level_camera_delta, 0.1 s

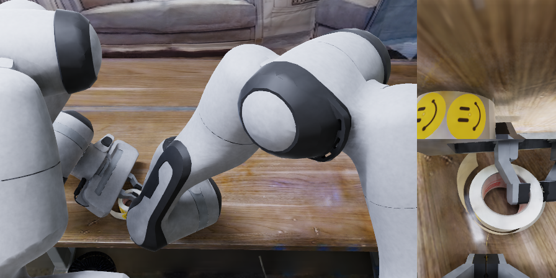R -135 827 545, -30 95 10, 33 0 94, 1. L -183 817 607, 78 59 -20, 25 0 97, 15. Camera 846, 0 72 69, 100 0 0

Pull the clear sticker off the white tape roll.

R519484500500500498499 L500500500500500500496
